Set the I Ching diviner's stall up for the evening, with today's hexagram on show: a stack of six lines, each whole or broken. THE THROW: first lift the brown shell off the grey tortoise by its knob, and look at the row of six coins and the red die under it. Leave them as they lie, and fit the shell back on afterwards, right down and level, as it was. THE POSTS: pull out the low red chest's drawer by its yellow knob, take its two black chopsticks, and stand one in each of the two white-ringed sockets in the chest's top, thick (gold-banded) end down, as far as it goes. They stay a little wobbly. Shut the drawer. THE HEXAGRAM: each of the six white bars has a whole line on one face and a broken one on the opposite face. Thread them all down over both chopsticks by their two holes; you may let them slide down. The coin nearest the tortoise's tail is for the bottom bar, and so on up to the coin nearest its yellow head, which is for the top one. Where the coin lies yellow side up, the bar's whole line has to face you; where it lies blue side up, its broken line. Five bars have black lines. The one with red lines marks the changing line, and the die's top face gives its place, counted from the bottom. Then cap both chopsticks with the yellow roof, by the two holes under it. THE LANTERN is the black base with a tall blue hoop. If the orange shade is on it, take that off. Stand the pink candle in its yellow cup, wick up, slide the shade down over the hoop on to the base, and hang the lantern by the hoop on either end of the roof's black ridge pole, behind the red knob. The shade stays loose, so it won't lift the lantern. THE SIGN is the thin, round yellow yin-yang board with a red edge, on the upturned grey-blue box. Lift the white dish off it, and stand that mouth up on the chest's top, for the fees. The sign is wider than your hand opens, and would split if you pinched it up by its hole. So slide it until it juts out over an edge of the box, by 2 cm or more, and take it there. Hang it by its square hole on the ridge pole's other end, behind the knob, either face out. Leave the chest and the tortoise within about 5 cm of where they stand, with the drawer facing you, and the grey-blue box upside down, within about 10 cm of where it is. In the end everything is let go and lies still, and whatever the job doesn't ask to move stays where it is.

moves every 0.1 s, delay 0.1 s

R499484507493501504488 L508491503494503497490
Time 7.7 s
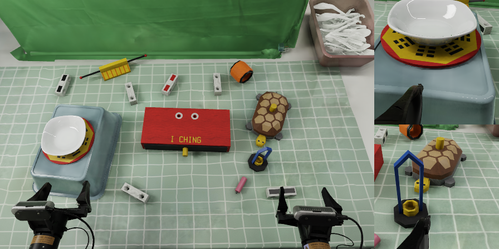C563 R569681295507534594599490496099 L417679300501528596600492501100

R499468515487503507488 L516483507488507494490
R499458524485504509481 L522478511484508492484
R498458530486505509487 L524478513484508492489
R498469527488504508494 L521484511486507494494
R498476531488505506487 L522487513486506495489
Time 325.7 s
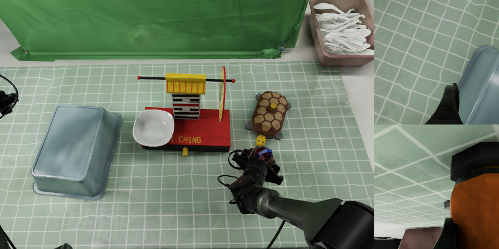C563 R551700324538566565414500551063 L378649340477582552592501540049

R500506498
R500504498
R500504498
R500504498
R500504498
R500503498
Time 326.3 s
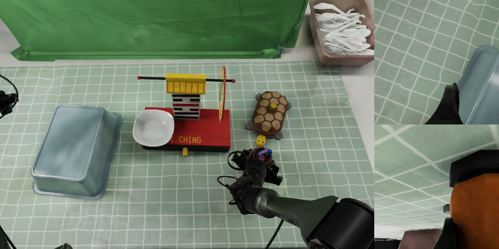C563 R551702324538567564414500551063 L378649340477582552592501540049

R500502499
hold
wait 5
R500501499499500501529
R500501499499500501529
R500501499500500500524
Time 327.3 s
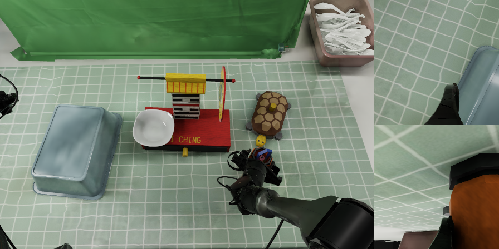C563 R550702324536568564413499550086 L378649340477582552592501540049

R502498501501501500506
R502497501
R502497501
R502497501
R502497501
R502497501
R496488491
R490478481
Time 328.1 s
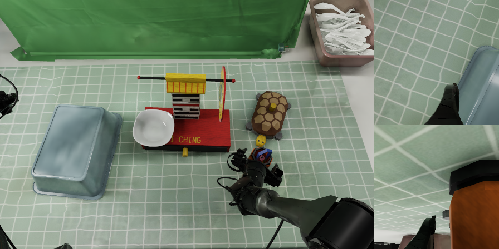C563 R550701322537567564414499551092 L378649340477582552592501540049

R490479480
R488479477498502501500
R484477476497502504500
R482479478497504507500 L515503499500504499500
R483484481496506509500 L530506498501509499500
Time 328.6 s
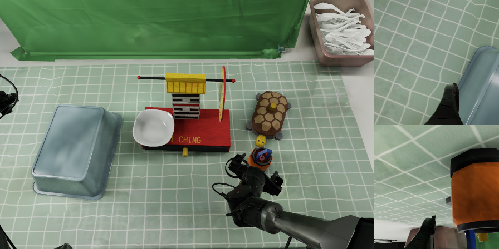C563 R546692313537570561416496555092 L379651340478583552592501538049

R484488484495507510500 L542507496501513499500
R488491489496504508500 L534502498502510500500
R487492489496504509500 L535500498503511500500
R486492489496505510500 L538501498504512499500
R483491487496507512500 L545503497504514499500
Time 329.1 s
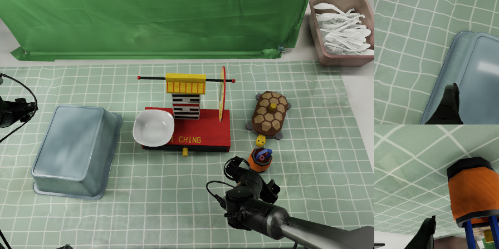C563 R542689309534576555422491562092 L392654338486583554597500525049

R486492491497505510500 L535501498503510499500
R486492490496505510500 L535500498503510499496
R485491489496506511500 L538500497503511499500
R483490488495507513500 L545502496504514499500
R486492491497505510500 L534500497503510499500
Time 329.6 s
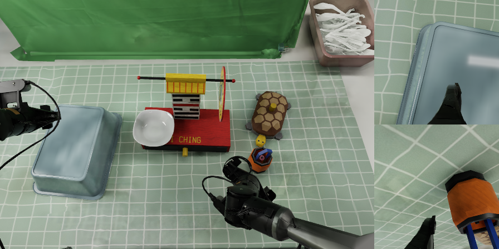C563 R538687304529583547431484571092 L408656337496582557600499508046

R486492490497505510500 L534500497503510499500
R485491489496506511500 L538500497503511499500
R483490488496508514500 L544502496503513498500
R486492491497506511500 L532500496503509499500
R486492491497506511500 L533500496503509499500
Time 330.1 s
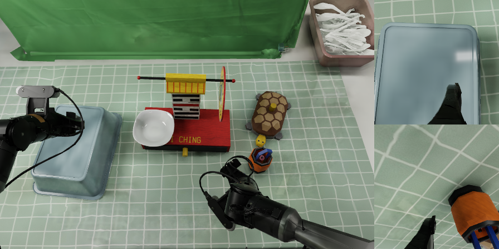C563 R534684300522589540441479578092 L423658335507581558600497492046

R485491490496507512500 L537500496503510499500
R482489488496509514500 L543501495504512499500
R485491491497506511500 L531500496503509499500
R486491490497507512500 L531500497503509499494
R485490489497507513500 L536500496503511498494
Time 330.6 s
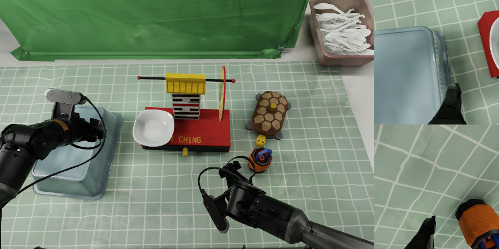C563 R530682296514593534451477584092 L437660333516580558597497478044

R483488488496508514500 L543502496503513498500
R485490491497506511500 L532502497502509499500
R485490491497506511500 L533504497502509499500
R484490490496507513500 L537506497501510499500
R481488488496509515500 L543508496501513499500
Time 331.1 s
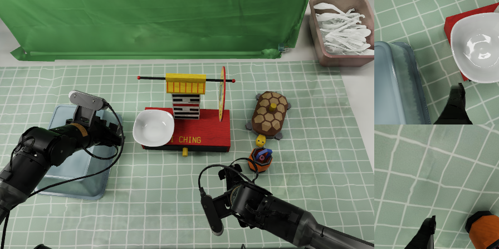C563 R527680292505596528464475590092 L452660331527577557593496462041

R484490491497507512500 L532506497501509499500
R484489491497507512500 L533505497502510499500
R483488490497507513500 L537505497502511499500
R480487488496508515500 L544507496502513499500
R483489491498506512500 L533505497501510499500
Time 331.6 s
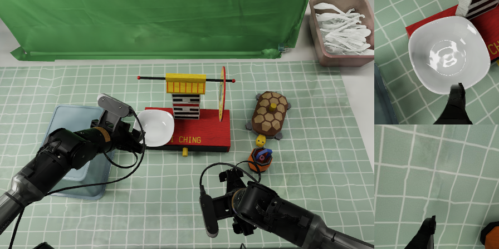C563 R523677287495597523478477595092 L466664329536577553585496448041

R482489492498506513500 L534503498502510499494
R481487492498507514500 L538502498503511499494
R479486490497508516500 L546503497503513498500
R481488492498506513500 L535501498502510498500
R480488492498506514500 L536501498502510498500
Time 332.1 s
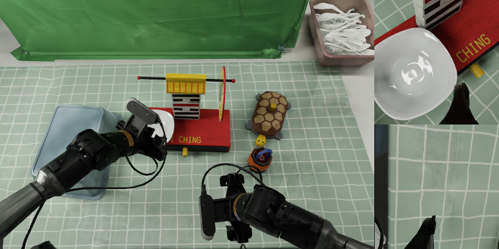C563 R519675283485597519492479598092 L480667327543576548577497436036

R480487491497507515500 L540502497502512498500
R479486489497508516500 L546503496502514497500
R482489491497506513500 L535502497502510498500
R483490491497506513500 L536502497502510498500
R482490490497507514500 L540503496502511498500
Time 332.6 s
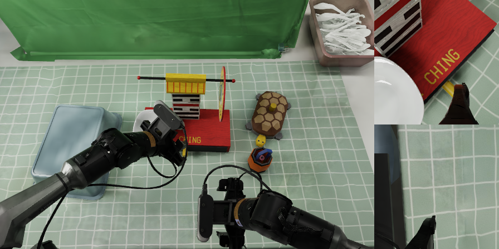C563 R514672279473595517505484599092 L495670326551575541565497424036

R481488488496508516500 L546505496503513497500
R484490491497506513500 L535503496502510497500
R483489491497507513500 L535503496502510497500
R482489489497508514500 L539504496502511498500
R481487487496509516500 L546505495502513498500
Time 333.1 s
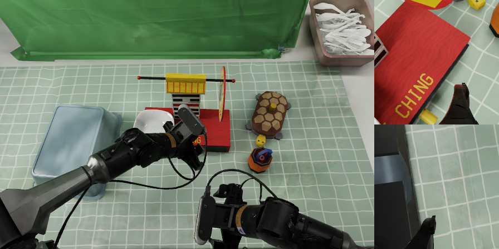C563 R510669274461591516518490598092 L510674324558574534553498415036

R484489492498506512500 L534503496502510498500
R483488491497507514500 L533504495502510498500
R481486488496509516500 L537505495502511497500
R482486489496509516500 L535504495502510497500
R486489494498506511500 L534504495502510498500
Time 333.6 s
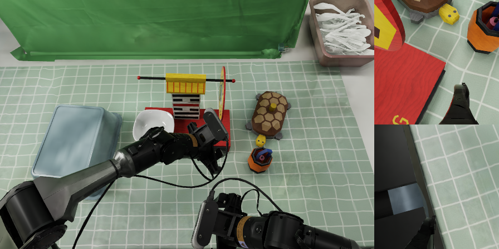C563 R505667270451586516530499595092 L522678323563573527541498409036

R490492499500502507500 L532504495501509498500
R493493501502500505500 L525502496501507498500
R493494501502499504500 L522503495500506499500
R494494501502499504500 L520503494500506499500
R494494501502499504500 L519502494500506499500
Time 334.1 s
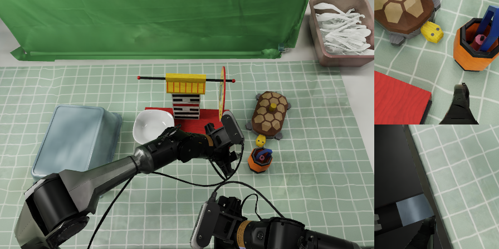C563 R504666269448584517532501595092 L532681322566571522532500405036

R495495501502499503500 L514501494500505499500
R496496501 L512500494500504499500
R498498500 L511500494500504499500
L512500494499504499500
L512500494499504499500
